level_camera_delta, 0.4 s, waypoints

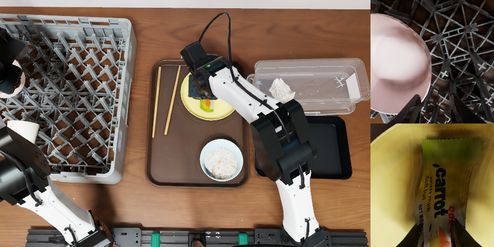R 62 869 411, 2 96 29, 100 -1 -4, 22. L -443 715 364, -11 96 24, 93 19 -32, 24. Camera 896, 0 94 33, 100 0 0

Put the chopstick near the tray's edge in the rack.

R500485501501500500488 L635486501503489492499
